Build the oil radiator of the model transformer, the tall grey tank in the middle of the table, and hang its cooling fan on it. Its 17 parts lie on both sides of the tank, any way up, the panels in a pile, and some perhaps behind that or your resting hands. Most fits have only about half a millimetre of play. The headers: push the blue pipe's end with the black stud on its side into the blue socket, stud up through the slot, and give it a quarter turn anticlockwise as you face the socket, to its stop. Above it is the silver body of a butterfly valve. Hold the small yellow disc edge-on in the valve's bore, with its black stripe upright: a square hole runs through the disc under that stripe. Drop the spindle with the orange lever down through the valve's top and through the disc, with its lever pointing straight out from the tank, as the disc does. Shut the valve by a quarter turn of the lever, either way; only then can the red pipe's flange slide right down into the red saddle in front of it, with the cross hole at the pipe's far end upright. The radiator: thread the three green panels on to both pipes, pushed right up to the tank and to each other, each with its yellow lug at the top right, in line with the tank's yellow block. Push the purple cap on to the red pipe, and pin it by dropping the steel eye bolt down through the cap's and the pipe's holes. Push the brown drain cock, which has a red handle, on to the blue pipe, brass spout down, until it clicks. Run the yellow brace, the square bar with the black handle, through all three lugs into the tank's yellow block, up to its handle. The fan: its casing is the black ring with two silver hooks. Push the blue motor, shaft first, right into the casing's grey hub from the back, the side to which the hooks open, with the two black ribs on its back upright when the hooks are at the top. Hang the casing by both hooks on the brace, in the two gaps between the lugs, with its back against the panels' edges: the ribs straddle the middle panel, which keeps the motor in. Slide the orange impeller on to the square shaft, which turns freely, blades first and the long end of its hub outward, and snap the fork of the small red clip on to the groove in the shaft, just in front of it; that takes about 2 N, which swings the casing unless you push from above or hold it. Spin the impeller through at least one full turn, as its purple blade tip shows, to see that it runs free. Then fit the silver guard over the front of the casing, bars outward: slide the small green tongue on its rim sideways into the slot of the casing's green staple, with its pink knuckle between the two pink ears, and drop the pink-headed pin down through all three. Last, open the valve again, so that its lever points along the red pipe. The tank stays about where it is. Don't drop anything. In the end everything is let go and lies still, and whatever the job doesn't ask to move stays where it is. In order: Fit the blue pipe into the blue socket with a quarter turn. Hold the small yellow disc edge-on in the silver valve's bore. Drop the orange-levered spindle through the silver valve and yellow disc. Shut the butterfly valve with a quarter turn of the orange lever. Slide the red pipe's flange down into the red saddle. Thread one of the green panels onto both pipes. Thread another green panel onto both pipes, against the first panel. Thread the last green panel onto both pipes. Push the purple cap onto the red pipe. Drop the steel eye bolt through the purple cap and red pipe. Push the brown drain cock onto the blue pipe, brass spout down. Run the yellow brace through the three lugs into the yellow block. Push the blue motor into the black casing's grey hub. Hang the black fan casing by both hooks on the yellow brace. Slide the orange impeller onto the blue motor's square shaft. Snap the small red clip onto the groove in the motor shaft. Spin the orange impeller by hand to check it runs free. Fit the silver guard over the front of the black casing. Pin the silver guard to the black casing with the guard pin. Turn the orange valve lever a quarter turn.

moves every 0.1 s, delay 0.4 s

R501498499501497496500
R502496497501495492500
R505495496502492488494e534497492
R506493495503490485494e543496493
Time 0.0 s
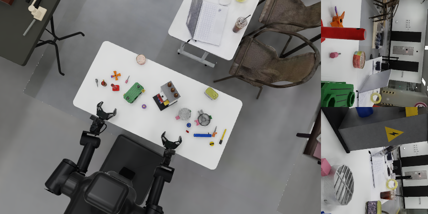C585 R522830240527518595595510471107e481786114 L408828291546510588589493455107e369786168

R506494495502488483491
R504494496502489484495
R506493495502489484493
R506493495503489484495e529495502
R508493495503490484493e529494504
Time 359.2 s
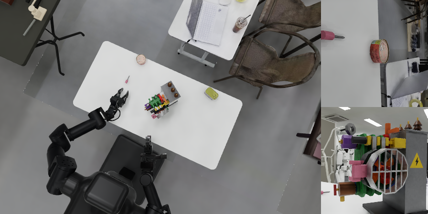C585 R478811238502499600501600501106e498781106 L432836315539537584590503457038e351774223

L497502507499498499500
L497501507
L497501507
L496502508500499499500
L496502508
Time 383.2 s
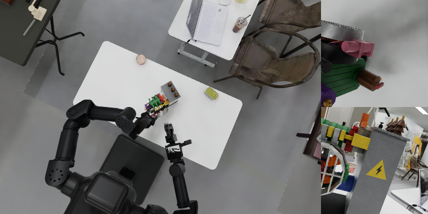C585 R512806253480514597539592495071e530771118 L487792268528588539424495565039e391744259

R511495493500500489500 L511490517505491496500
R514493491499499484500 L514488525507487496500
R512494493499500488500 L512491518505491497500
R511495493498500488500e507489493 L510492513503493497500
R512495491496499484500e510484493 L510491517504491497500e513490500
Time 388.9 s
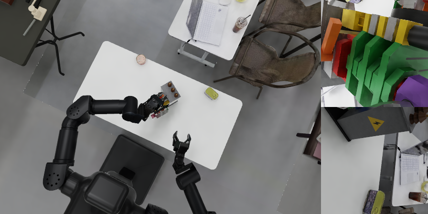C585 R535797238520555581597500476071e550744114 L504786297549570551427501568016e396730263

L500500499500518501490
L500500499500518500490
L500500499500518500490
L500500499500518500490
L499500499500517500490
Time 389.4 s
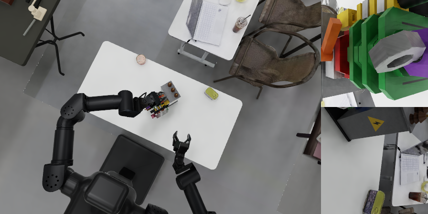C585 R535797238520555581597500476071e550744114 L504786296563570532454500589016e392725264

L499500499500517500490
L499500500500518501490
L500500500500518501490
L500500500500517500490
L499501500500517500490
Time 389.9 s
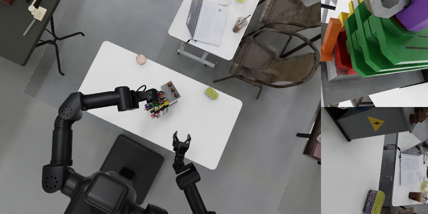C585 R535797238520555581597500476071e550744114 L505786295571570510486500599016e392721265

L499501500500518501490
L499501500500510501490
hold
hold
hold
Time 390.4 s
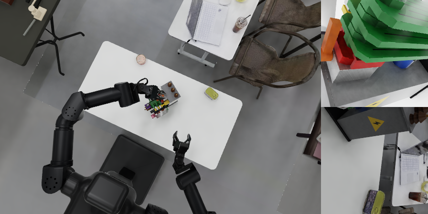C585 R535797238520555581597500476071e550744114 L504786295570570486520500598016e395719264

L500500501500500500526
L500500501500500500526
L500500500500500500520
L500500500500500500505
hold
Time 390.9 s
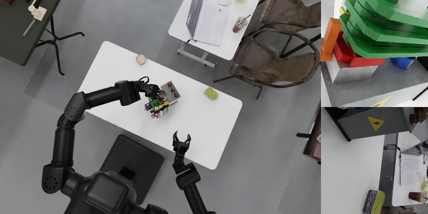C585 R535797238520555581597500476071e550744114 L504786294569570482525500597018e397719264

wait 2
L495494501
L489489503
L479483504500500499507
L472481503499500499507
L466486499499501498534
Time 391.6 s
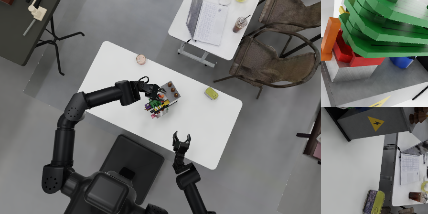C585 R535797238520555581597500476071e550744114 L504786295569570482525500597040e397719264

L465492494499501496530
L466497493499501496520
L466498492499501496527
L465497491499501496523
L467498492499501496516
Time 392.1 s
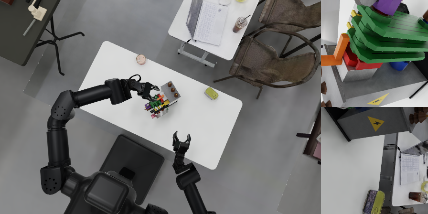C585 R535797238520555581597500476071e550744114 L494779295570569480527500596056e385715265

L467498492499501496505
L468498491499501497500
L470500492498501497500
L480500494
L483501496499500499500
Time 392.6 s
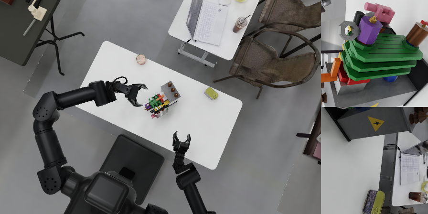C585 R535797238520555581597500476071e550744114 L476776290575562477529500596099e364716263

L485500495500501498500
L486500497
L488501497499500499500
L491500497
L493501498
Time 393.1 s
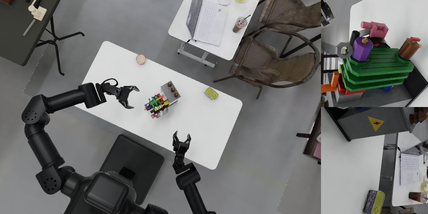C585 R535797238520555581597500476071e550744114 L465776287577558475531501595099e353716259

L494501498
L493500498500501499500
L492500497
L493501498
L496502498
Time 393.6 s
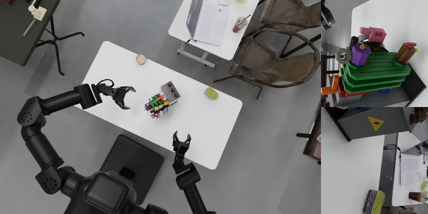C585 R535797238520555581597500476071e550744114 L460775286578557474531500595099e348717256

hold
hold
hold
hold
hold
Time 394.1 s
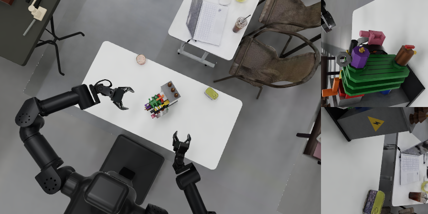C585 R535797238520555581597500476071e550744114 L458775285579556474532500595099e346717255

hold
hold
hold
hold
hold
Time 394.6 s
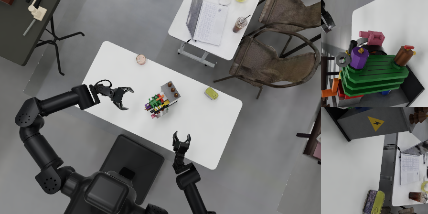C585 R535797238520555581597500476071e550744114 L458775285579556474532500595099e345717255

hold
hold
hold
hold
hold
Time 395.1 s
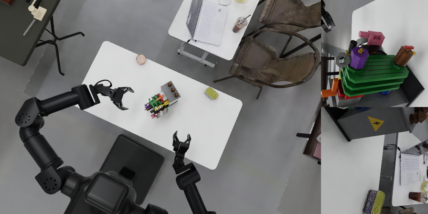C585 R535797238520555581597500476071e550744114 L457775285579556474532500595099e345717255

done
